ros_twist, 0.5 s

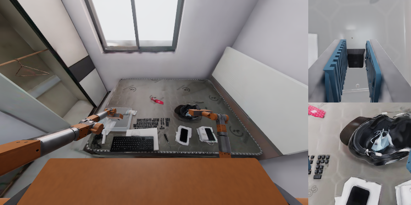R 588 -394 379, 72 0 -69, -1 -100 -2, 88. L 649 435 139, 32 -3 -95, -9 -100 0, 15. Base. Camera 59 -2 1057, 69 0 -73, 0 -100 0

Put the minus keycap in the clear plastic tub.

right_twist: {linear: {x: -0.001, y: 0.000, z: -0.002}, angular: {x: 0.00, y: 0.00, z: 0.00}}
right_gripper: {position: 0.088}
left_twist: {linear: {x: 0.019, y: 0.006, z: -0.054}, angular: {x: 0.01, y: 0.05, z: 0.02}}
left_gripper: {position: 0.000}
cmd_vel: {linear: {x: 0.000, y: 0.000}, angular: {z: 0.000}}
